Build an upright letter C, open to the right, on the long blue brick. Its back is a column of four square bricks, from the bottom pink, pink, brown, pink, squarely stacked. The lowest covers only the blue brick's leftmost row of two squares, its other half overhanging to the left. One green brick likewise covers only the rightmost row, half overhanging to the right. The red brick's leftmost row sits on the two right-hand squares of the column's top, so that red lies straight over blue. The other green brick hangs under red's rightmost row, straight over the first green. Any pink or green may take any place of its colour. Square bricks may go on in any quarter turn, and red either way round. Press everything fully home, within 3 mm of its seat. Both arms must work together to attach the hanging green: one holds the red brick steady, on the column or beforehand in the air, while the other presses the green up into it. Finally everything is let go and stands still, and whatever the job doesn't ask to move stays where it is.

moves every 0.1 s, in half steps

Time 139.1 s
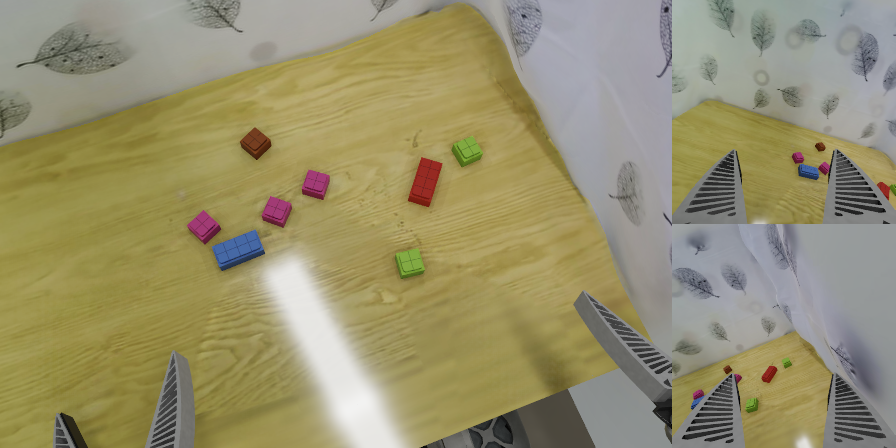C569 R569654294472539588594531516119e581587141 L446653269474539588587470539119e506609120

L498508518497498501500
L499518537496496501500
L500530569493492502500e442600551
L497540591491490503500e430624583
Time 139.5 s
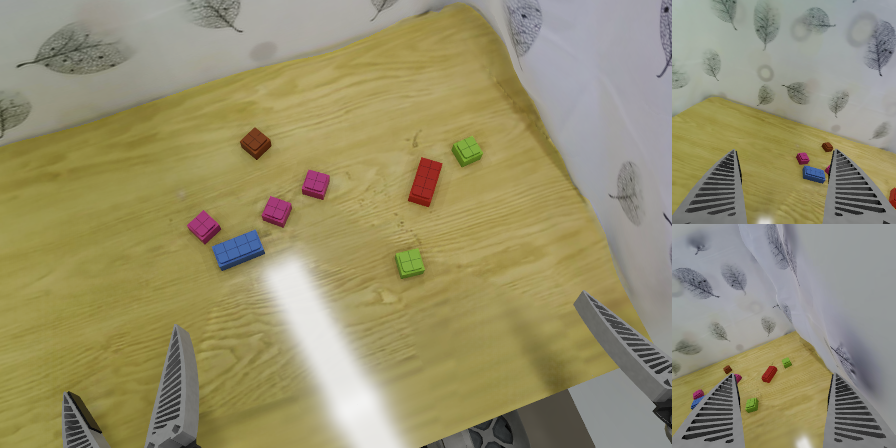C569 R569654294472539588594531516119e581587141 L445658278469544584585473546119e502621127

L501544611488492505500
L496546620486488506500
Re500500500 L498522579492492504489e465572598
Re500500500 L498498533501498503489e461526530
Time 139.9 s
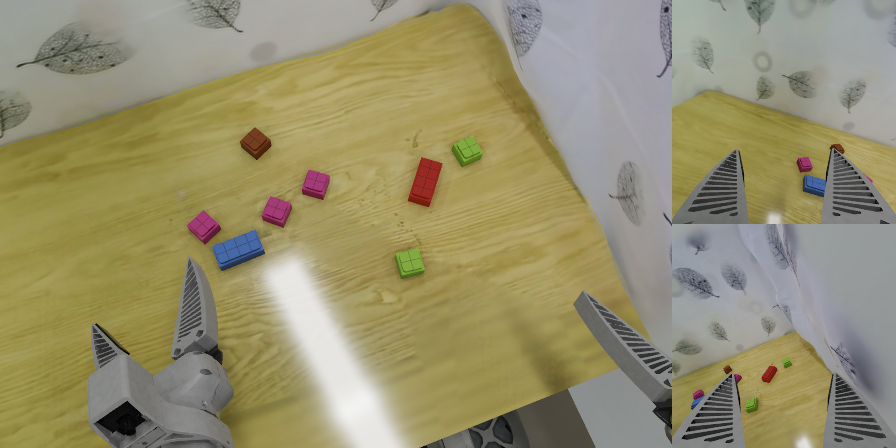C569 R569654294472539588594531516119e581587141 L446665295463549579582478552110e494640148

Re500500500 L496498505e466504496
L498528546492494504500
Re500500500 L501528544491494501500e482534566
Re500500500 L504506528e475518532
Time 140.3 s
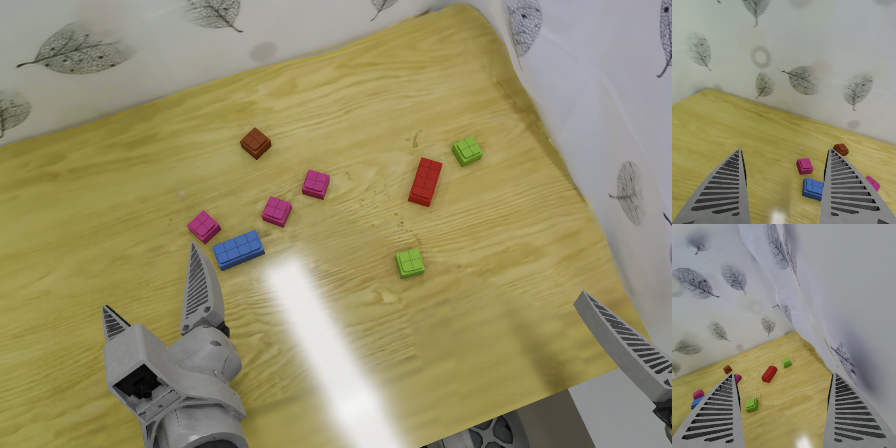C569 R569654294472539588594531516119e581587141 L446669300460551576581481555107e490644156

L498524547492494504500
Re500500500 L499528544492494504485e485524562
Re500500500 L504506528500498500485e480512531
L502528547492492504493
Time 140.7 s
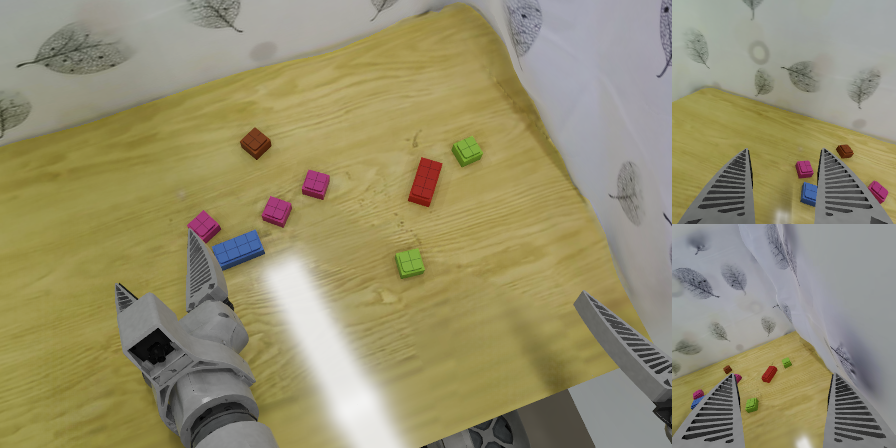C569 R569654294472539588594531516119e581587141 L446673307457553573579485559090e486647164

Re500500500 L501530542491492503500e490516566
Re500500500 L504506526e479508533
L503528545492492504500
Re500500500 L503530543492492504481e497508562
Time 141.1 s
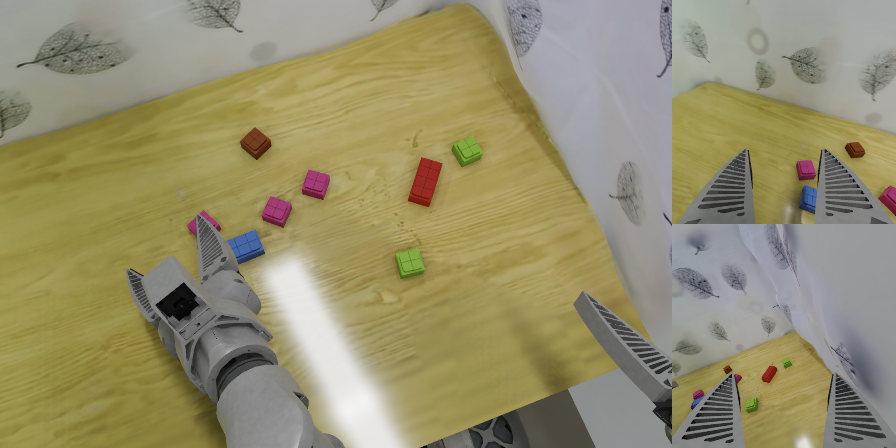C569 R569654294472539588594531516119e581587141 L447679314452557567577490563086e485650176

L512534554491490501481
L513550559486486504491
L523552562486486504485
L519542552489486503484
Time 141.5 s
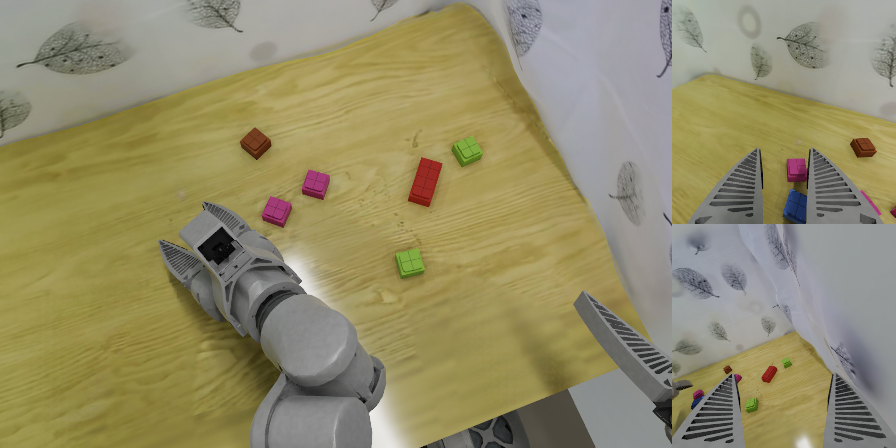C569 R569654294472539588594531516119e581587141 L450689324445561557571498571057e488650192

L516530536491490501486
L513520527496494501495
L504508514
L500500506
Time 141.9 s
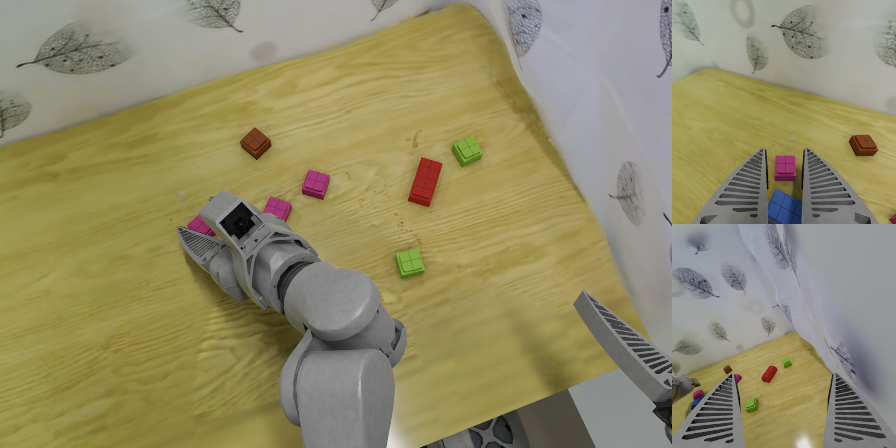C569 R569654294472539588594531516119e581587141 L452693328443563553568501573047e491648200

hold
hold
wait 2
L492514504
L489528509
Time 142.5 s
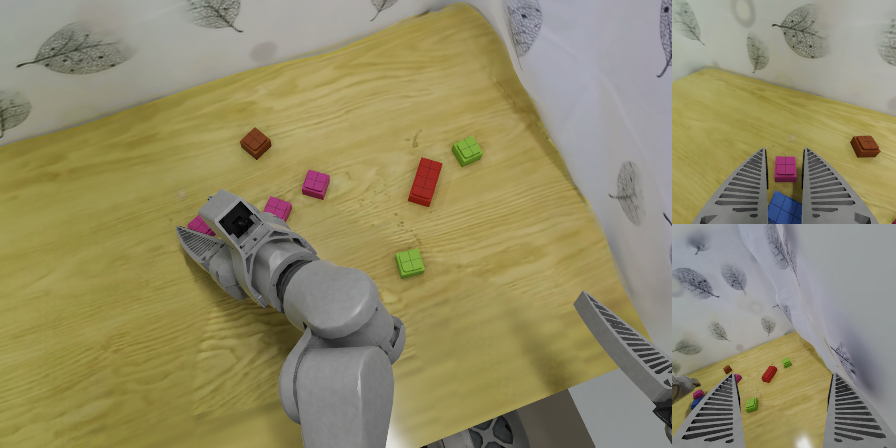C569 R569654294472539588594531516119e581587141 L451695329442563552568501574047e490648201

L488536513
L488538513
L491530510
L494522506
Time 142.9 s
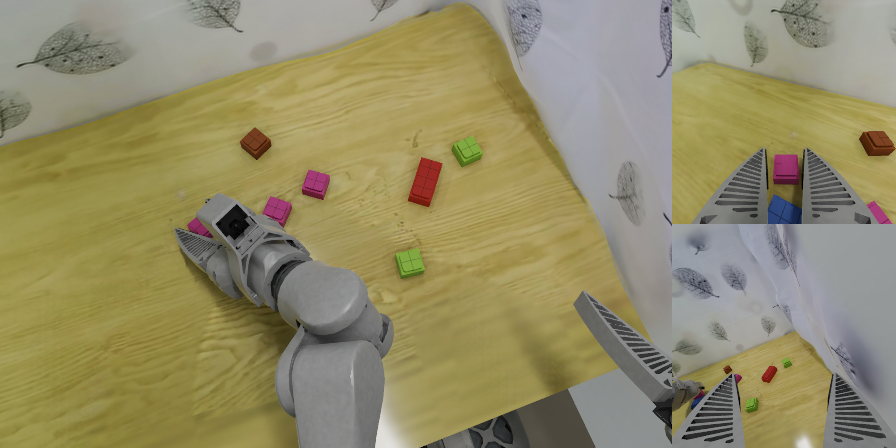C569 R569654294472539588594531516119e581587141 L449701330442562552568501574047e488648202

L496510505
L499504502
L501502503500502500460
L501502503500502500460
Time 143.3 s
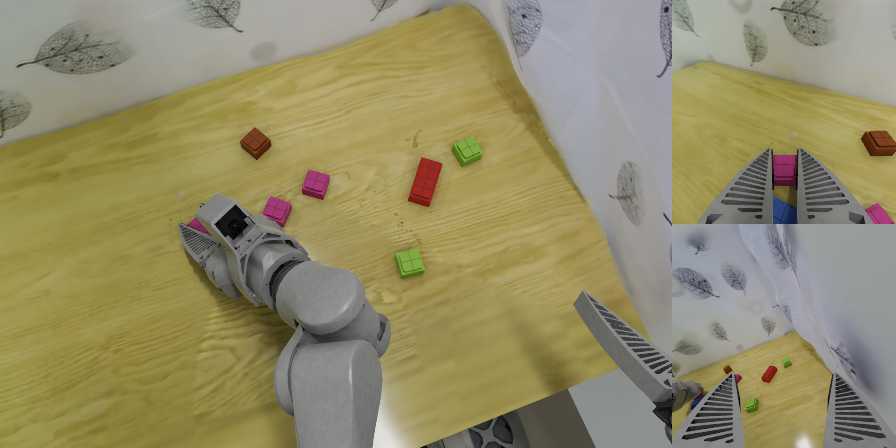C569 R569654294472539588594531516119e581587141 L448702331442562552568501574031e488648202

L502502501500502500470
L502502501500500500470
L502502501500500500470
hold
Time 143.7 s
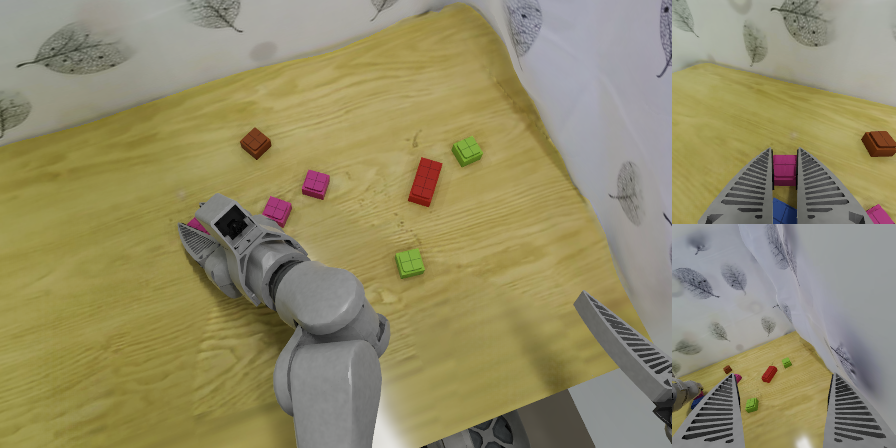C569 R569654294472539588594531516119e581587141 L448702331442562553568501573030e488648202

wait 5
L503478499
L503456497
L506440495500506500490
L509440490500510500490
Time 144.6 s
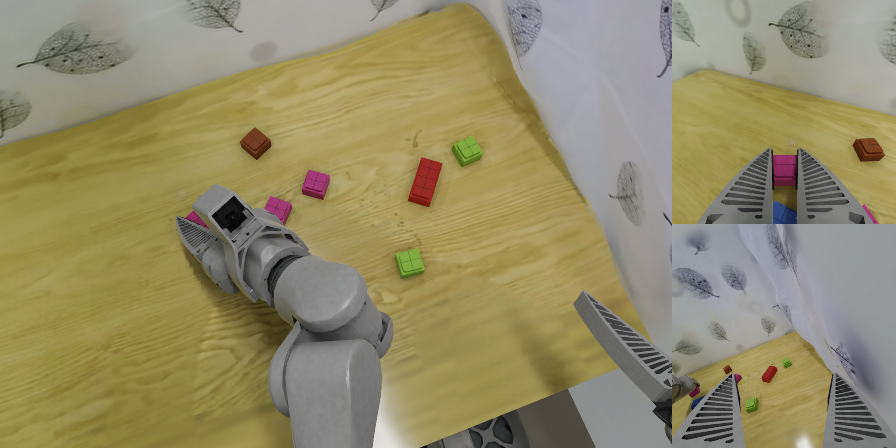C569 R569654294472539588594531516119e581587141 L450694330443562554570502572030e488648200

L511460478500520500490
L513480471500530500490
L511498464500534500490
L512506462501534503490e450508419
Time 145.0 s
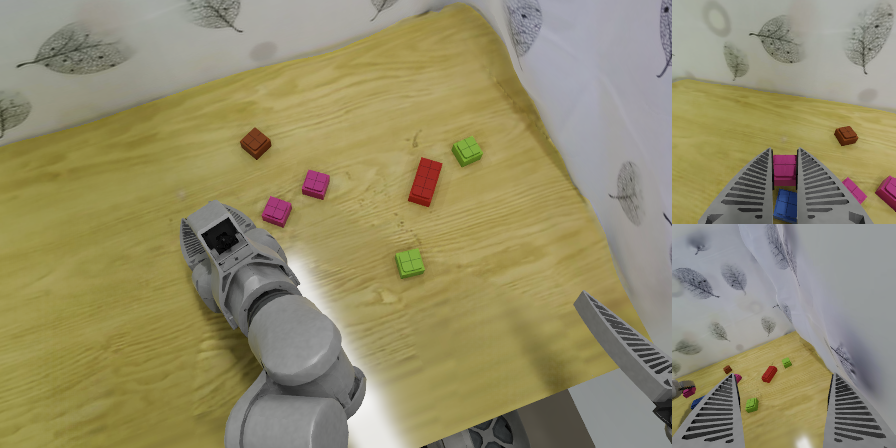C569 R569654294472539588594531516119e581587141 L453690326456562565583500556030e481650190

L507514463501532503490e448502425
L507518464499528502490
L503522476499518502490
L500524485499510502490
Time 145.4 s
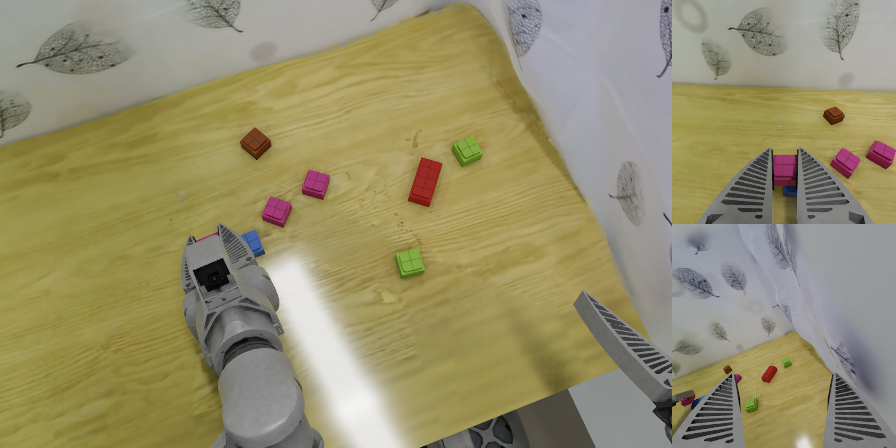C569 R569654294472539588594531516119e581587141 L455693321467562572591501541030e473650179

L497514495
L497506497
hold
hold
L498502499
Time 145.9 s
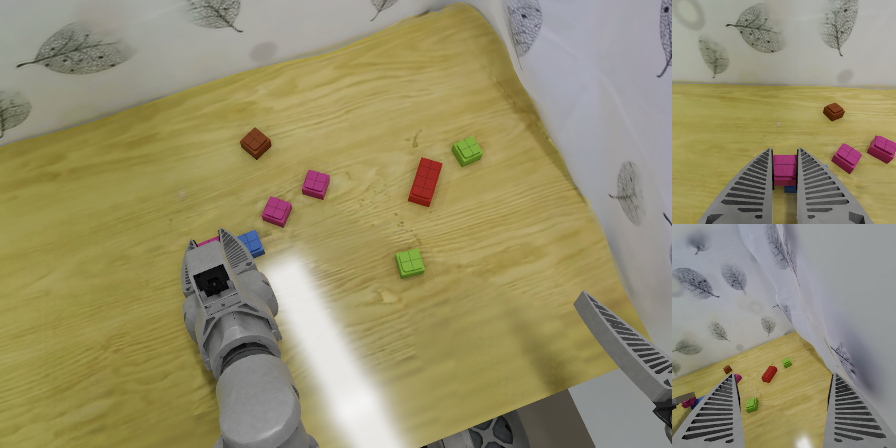C569 R569654294472539588594531516119e581587141 L455695320468561572592501540030e471650177

L497504501
L498504499
hold
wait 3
L500502500
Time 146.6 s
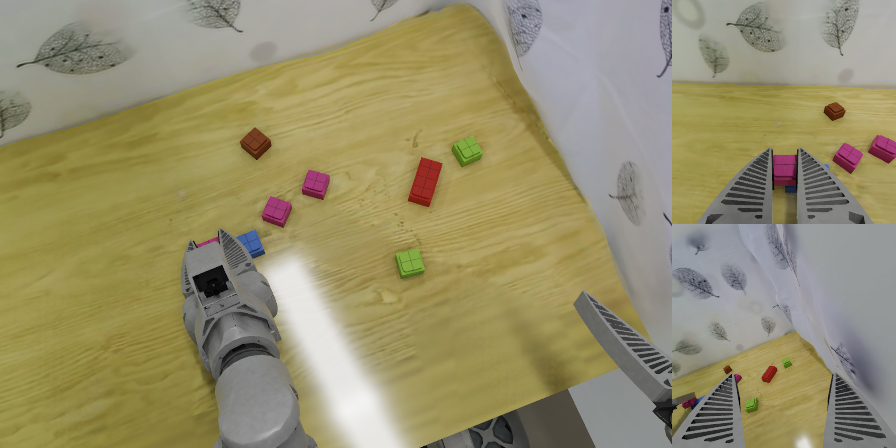C569 R569654294472539588594531516119e581587141 L455695320468561572592501540030e471650177

L500504500
L500506500
L500506500
L500506500
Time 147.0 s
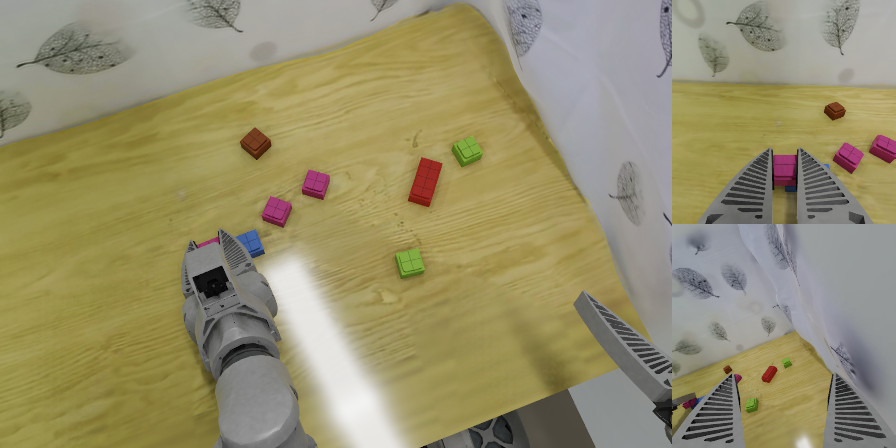C569 R569654294472539588594531516119e581587141 L455696321468561572592501540030e471650177

L501508498
L501508498
L501508496
L501506496
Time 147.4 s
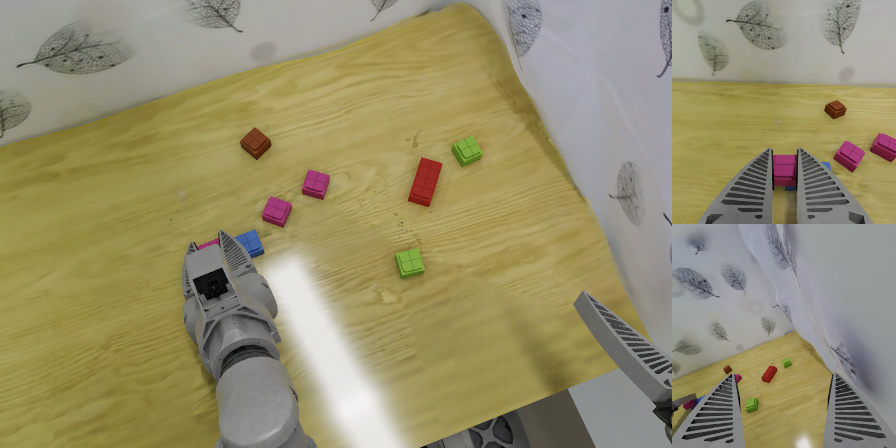C569 R569654294472539588594531516119e581587141 L455697320468561572592500540030e471650177

L501504496
L501506496
L501506498
L501506498
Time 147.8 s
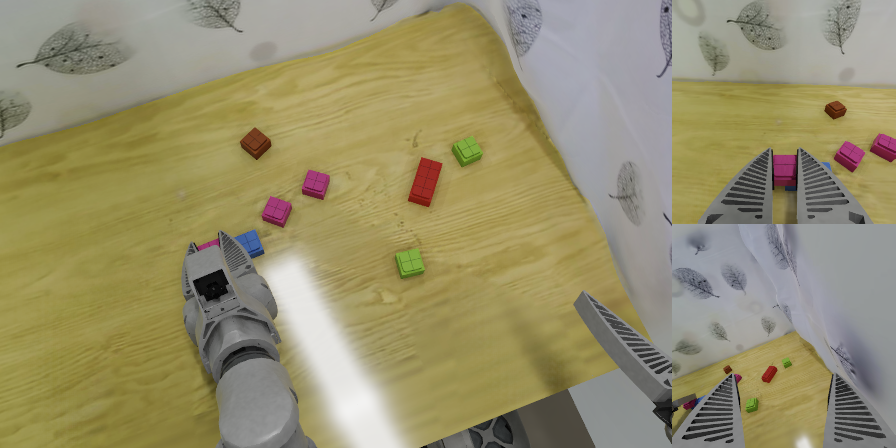C569 R569654294472539588594531516119e581587141 L455697320468561572592500540030e471650176

L501506496
L500500500
hold
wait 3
L501502498500500500519
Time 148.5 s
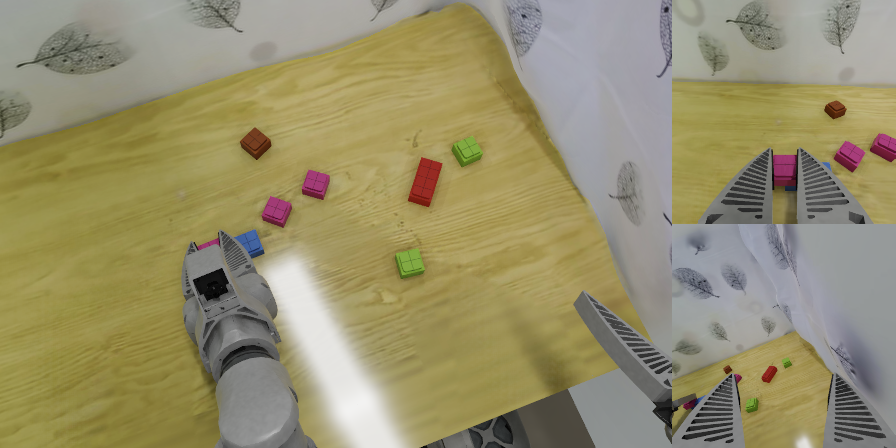C569 R569654294472539588594531516119e581587141 L455697320468561572592500540031e471650177

L501502498500500500519
L501500498500500500519
L500500500500500500505
hold
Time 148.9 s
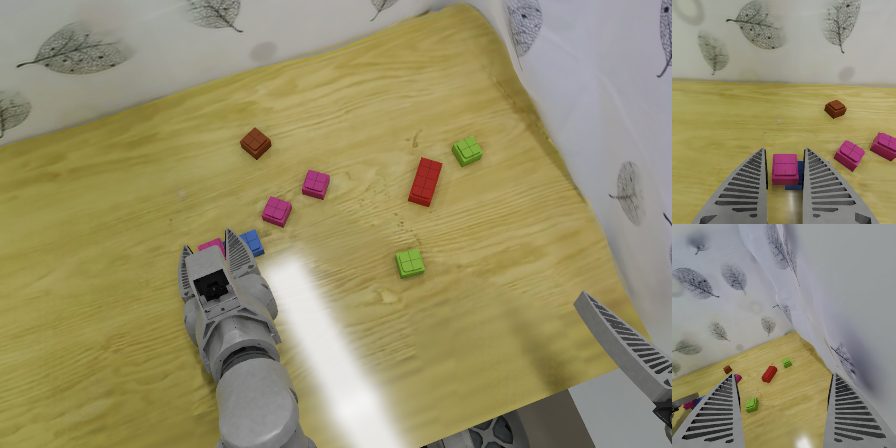C569 R569654294472539588594531516119e581587141 L455697320468561572592500540048e471650176

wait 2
L502478492
L507458485
L511444485500502500500
L515442484501506498500
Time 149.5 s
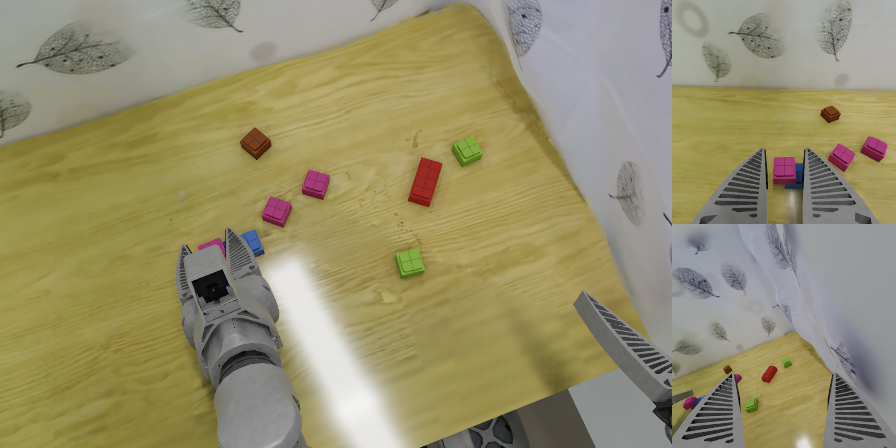C569 R569654294472539588594531516119e581587141 L456689318469561573592501539048e471650176

L523456501501518498500
L531476516500528500500
L536490532499540502500
L539496542501550503500
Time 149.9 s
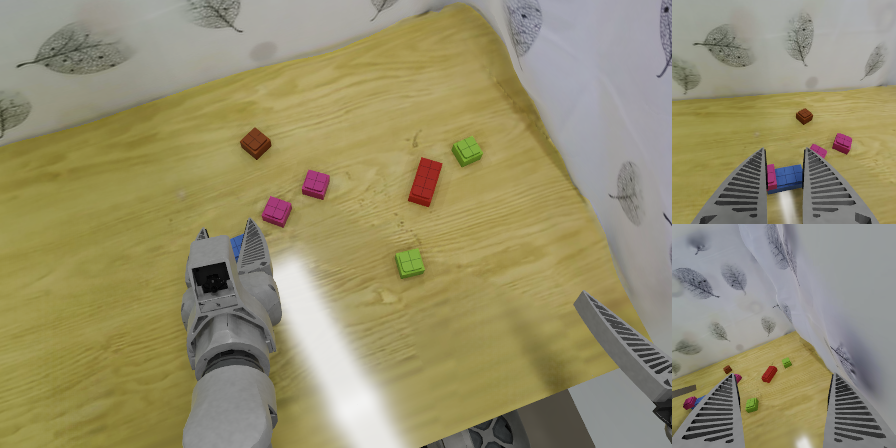C569 R569654294472539588594531516119e581587141 L464685321487562578599499517048e461647177

L536502545501552504500
L532504546499552504500
L530506545499548504500
L524508543501544504500
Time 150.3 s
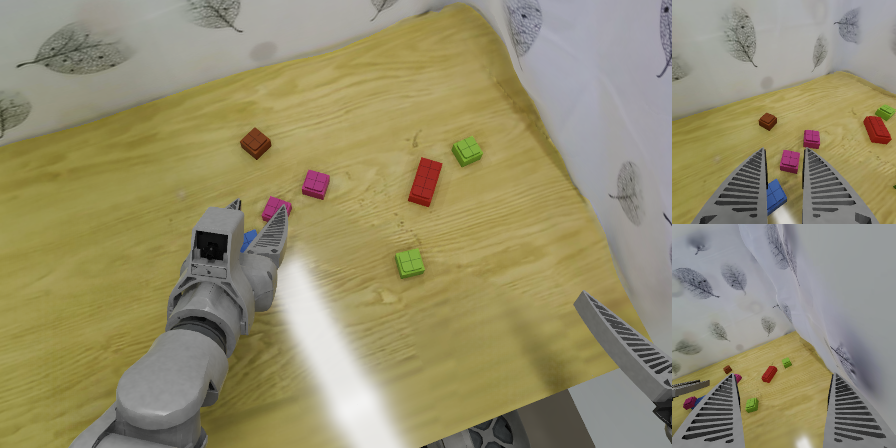C569 R569654294472539588594531516119e581587141 L473688329515562577598500480048e440639185

L518516537501536503500
L509520532501528503500
L500522521501516503500
L492520512
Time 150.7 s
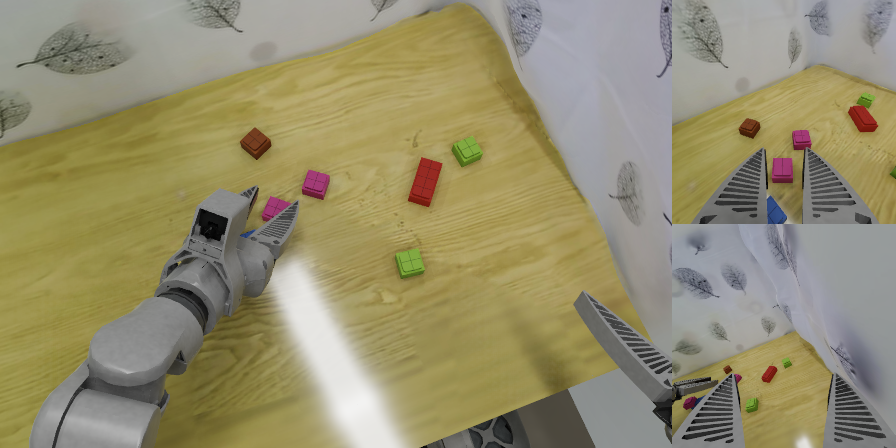C569 R569654294472539588594531516119e581587141 L476692334528562573593501464048e431632192

L496514505
L499504502
hold
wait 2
L502520513
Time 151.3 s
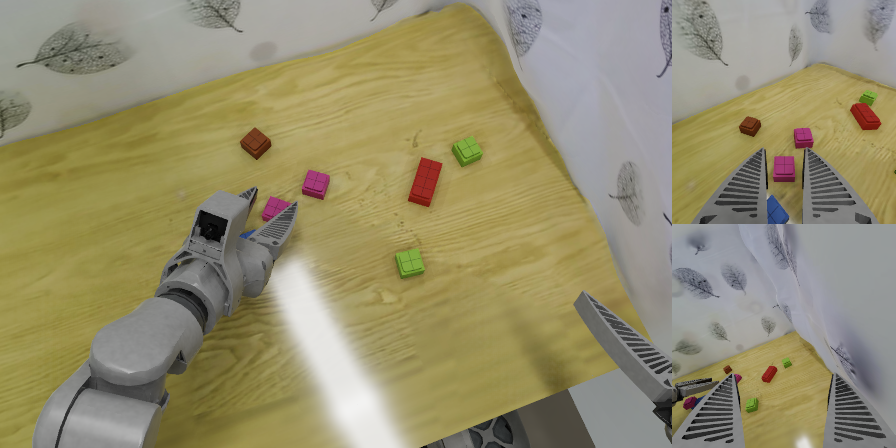C569 R569654294472539588594531516119e581587141 L476694335527562573593501464049e431632192

L506542523
L506542523
L505532518
L503516511
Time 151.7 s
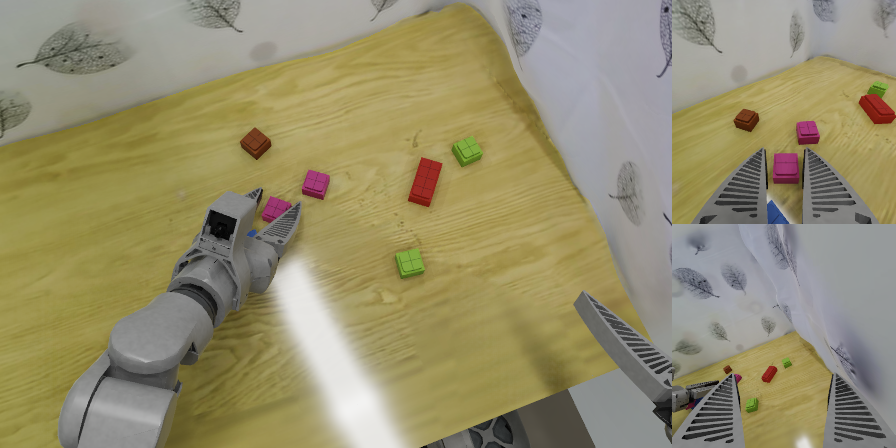C569 R569654294472539588594531516119e581587141 L477702338527563573593501464049e432633195

L503504505
L501498503502500501460
L502498501502500501460
L502500501500500500470
